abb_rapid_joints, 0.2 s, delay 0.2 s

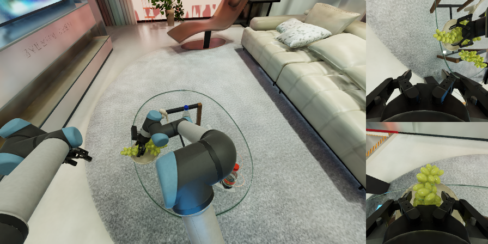R joints -159 -46 82 -126 -57 -81, 574 259 56, -18 51 -84, 97 23 -6, 84. L joints -161 -84 107 -108 -108 20, 437 467 205, 2 -32 -95, 0 -95 32, 85. Camera 65 -13 850, 67 -3 -74, -7 -100 -3
T_ROB_R: MoveAbsJ [-159.0,-46.5,81.5,-126.4,-57.2,-81.0], vmax, fine, tool0;
T_ROB_R: g_MoveTo 84.2;
T_ROB_L: MoveAbsJ [-160.5,-83.7,106.7,-107.6,-107.7,20.1], vmax, fine, tool0;
T_ROB_L: g_MoveTo 84.8;

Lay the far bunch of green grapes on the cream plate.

T_ROB_R: MoveAbsJ [-159.0,-50.7,79.0,-119.7,-57.2,-81.0], vmax, fine, tool0;
T_ROB_R: g_MoveTo 85.0;
T_ROB_L: g_MoveTo 85.0;
